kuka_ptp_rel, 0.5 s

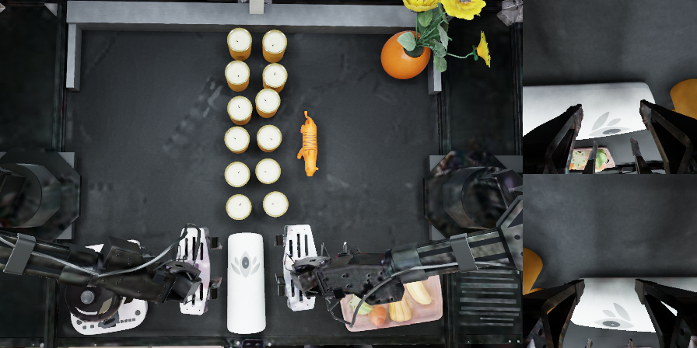R joints 19 14 20 -7 41 -156, -130 -51 52, -3 27 -96, -100 -4 2, 54. L joints -22 10 26 9 38 153, -134 77 64, -1 -31 -95, 100 1 -1, 54. Camera -9 6 856, 7 -3 -100, 0 -100 3

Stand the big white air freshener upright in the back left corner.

R: PTP_REL {A1 -0.19, A2 3.75, A3 0.81, A4 -0.72, A5 -4.58, A6 0.79}
R: GRIP(55.1)
L: PTP_REL {A1 0.09, A2 4.10, A3 0.55, A4 1.20, A5 -4.58, A6 -1.38}
L: GRIP(55.2)
